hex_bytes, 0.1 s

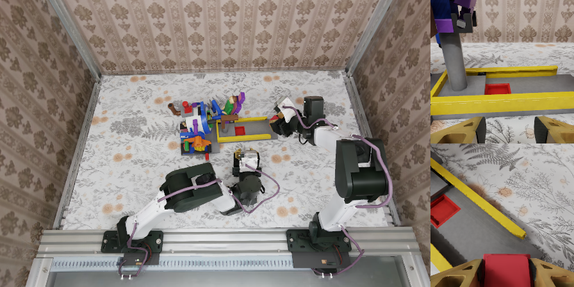R 201 860 579, -55 59 59, 71 -5 70, 31. L 83 883 457, 1 4 100, 100 -2 -1, 35. Camera 948, -3 87 49, 100 3 0

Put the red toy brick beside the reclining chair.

7FB7FC8098007F2808FFF800800800800800800A1B
